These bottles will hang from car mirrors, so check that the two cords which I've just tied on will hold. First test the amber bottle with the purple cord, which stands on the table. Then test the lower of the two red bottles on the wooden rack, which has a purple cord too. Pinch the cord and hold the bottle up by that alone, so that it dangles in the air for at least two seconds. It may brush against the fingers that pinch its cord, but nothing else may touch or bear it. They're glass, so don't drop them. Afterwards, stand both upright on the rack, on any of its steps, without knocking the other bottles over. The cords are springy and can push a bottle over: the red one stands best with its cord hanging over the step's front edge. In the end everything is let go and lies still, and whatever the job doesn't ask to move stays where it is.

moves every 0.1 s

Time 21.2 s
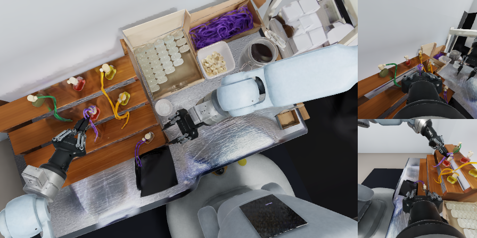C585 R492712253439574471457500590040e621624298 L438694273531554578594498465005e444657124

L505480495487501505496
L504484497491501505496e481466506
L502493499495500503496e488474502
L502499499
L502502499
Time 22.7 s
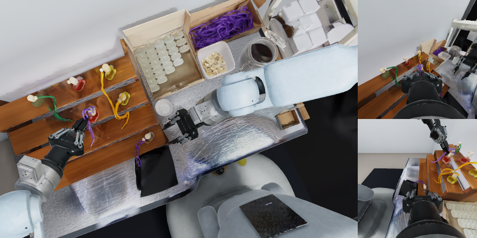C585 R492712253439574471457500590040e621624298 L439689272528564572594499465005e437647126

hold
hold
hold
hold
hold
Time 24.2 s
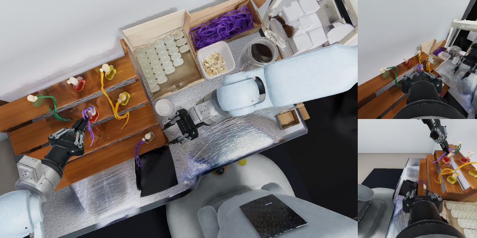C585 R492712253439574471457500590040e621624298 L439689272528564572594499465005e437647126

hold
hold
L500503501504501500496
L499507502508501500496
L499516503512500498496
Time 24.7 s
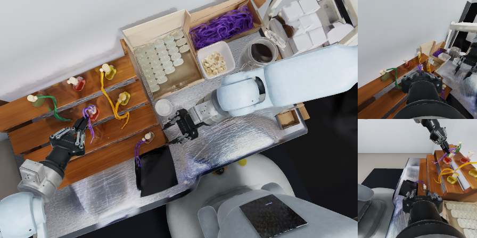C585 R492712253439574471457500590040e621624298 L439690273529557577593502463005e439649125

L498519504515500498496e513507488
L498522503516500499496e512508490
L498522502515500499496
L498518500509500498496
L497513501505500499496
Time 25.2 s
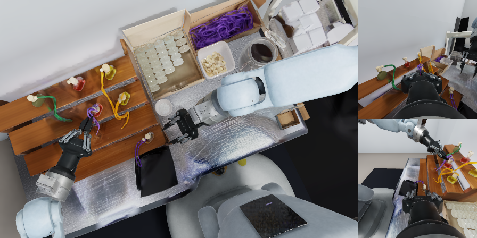C585 R492712253439574471457500590040e621624298 L439697275530537588593509464005e445654121

L498509502504500500496
L499510500503500500496
L498509500
L498508500
L498508500
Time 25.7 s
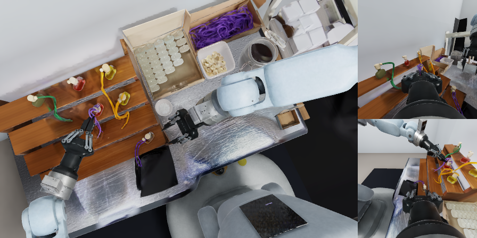C585 R492712253439574471457500590040e621624298 L439701275531534589592511464005e445656122

L499508500
L499507500
L499504500
L498501500
hold
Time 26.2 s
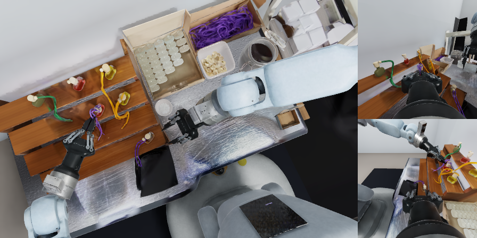C585 R492712253439574471457500590040e621624298 L439703275531534589593511464005e445656122

hold
hold
hold
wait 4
L500500500500500500514
L500500499500500500505
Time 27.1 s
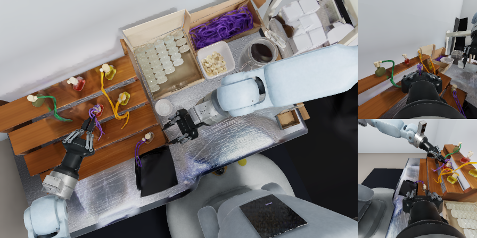C585 R492712253439574471457500590040e621624298 L439703275530534589593511464009e445656122

L500500499500500500506
hold
L500501499500500500508
L500501499500500500507
L500501499500500500512
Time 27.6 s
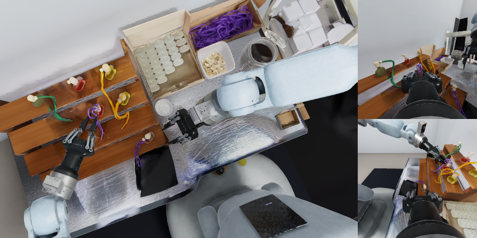C585 R492712253439574471457500590040e621624298 L438703275530534589593511464018e445656122

L500500499500500500509
L500500500500500500514
L500500500500500500510
L500500500500500500517
L500500500500500500512
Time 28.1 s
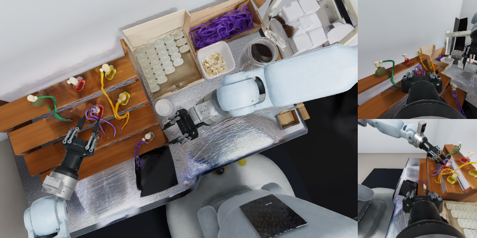C585 R492712253439574471457500590040e621624298 L438703275530534589593511464040e446656121

L497496491500500500517
L495492482500500500511
L492484471500499500508
L491478464
L491479468
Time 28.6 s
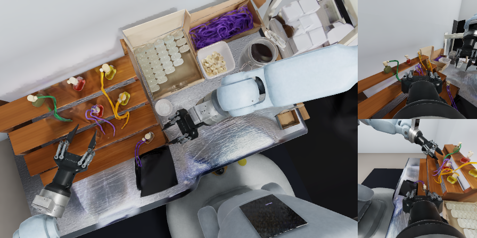C585 R492712253439574471457500590040e621624298 L435697263530534589593511464054e452655114

L492482475
L496490487
L498496496
hold
hold
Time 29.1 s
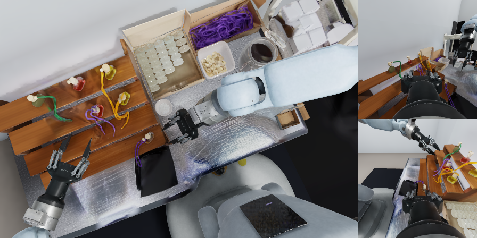C585 R492712253439574471457500590040e621624298 L433694258530534589593511465054e456654110

hold
hold
hold
hold
hold
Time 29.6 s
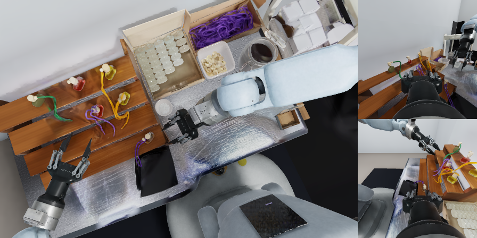C585 R492712253439574471457500590040e621624298 L433694258530534589593511465054e456653110

hold
hold
hold
hold
hold
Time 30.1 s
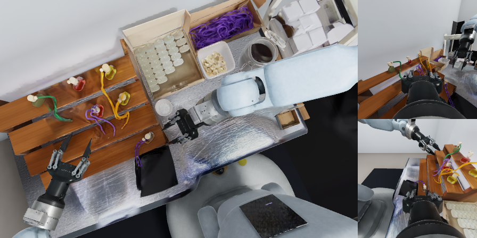C585 R492712253439574471457500590040e621624298 L433694258530534589593511465054e456653110

done
